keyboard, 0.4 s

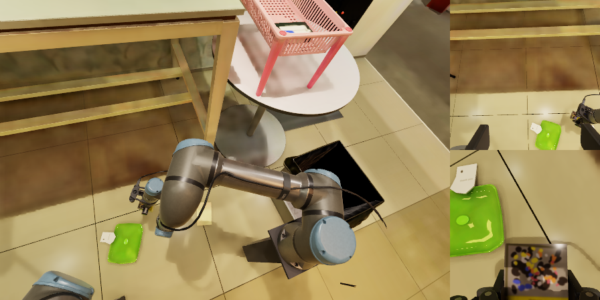R -253 1201 268, -29 96 -5, 14 9 99, 57. L -523 341 109, -17 88 45, 94 1 33, 88. Camera 1394, 13 87 47, 99 -15 0

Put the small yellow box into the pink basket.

R> d37 r84 w24 i1 x32
